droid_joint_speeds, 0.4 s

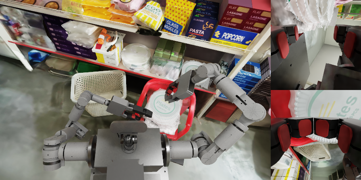R joints 53 57 129 80 151 -68 -50, 425 -279 555, 16 39 -91, -94 33 -3, 1. L joints -120 -93 128 -114 -73 82 -62, 263 -123 522, -25 -92 -31, -5 -31 95, 106. Camera -191 -7 1616, 53 -3 -84, -2 -100 2

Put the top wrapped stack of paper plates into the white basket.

[-0.12, -0.06, 0.20, 0.03, -0.16, -0.01, 0.14, 1.00, 0.11, -0.03, 0.16, -0.02, 0.13, -0.23, 0.05, 0.00]
